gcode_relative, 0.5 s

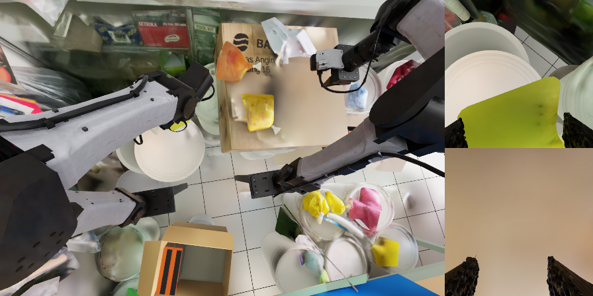R 319 -424 84, 11 4 -99, 99 -13 11, 53. L 284 110 56, 39 37 -84, 64 -77 -4, 67. Camera 57 1 564, 15 -10 -98, -15 -99 7

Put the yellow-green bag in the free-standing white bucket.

T1 G91 G1 X0.0 Y0.0 Z0.0 A0.0 B0.0 C0.0 S51.8
T2 G91 G1 X12.8 Y116.6 Z-43.7 A6.7 B-14.4 C11.8 S26.9
